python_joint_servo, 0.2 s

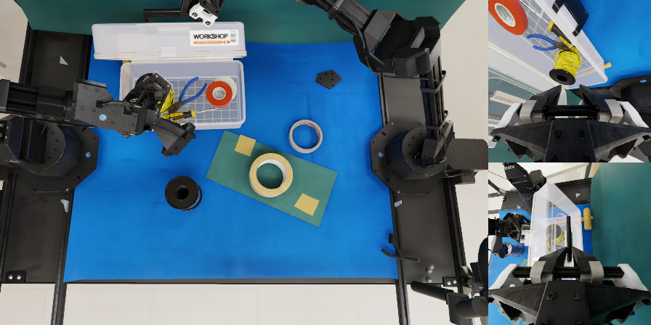R joints -32 40 -52 29 70 -33, 265 118 241, -11 66 -74, 99 2 -13, 10. L joints 1 -6 37 33 74 26, 112 223 125, 52 20 -83, -70 66 -28, 42. Camera -175 10 793, 20 -4 -98, 0 -100 4
right.servo_j([-0.564, 0.703, -0.905, 0.508, 1.225, -0.584])
right.gripper.move(0.010)
left.servo_j([0.013, -0.103, 0.645, 0.569, 1.299, 0.462])
left.gripper.move(0.042)

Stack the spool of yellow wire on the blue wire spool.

right.gripper.move(0.000)
left.servo_j([0.020, -0.092, 0.655, 0.568, 1.308, 0.469])
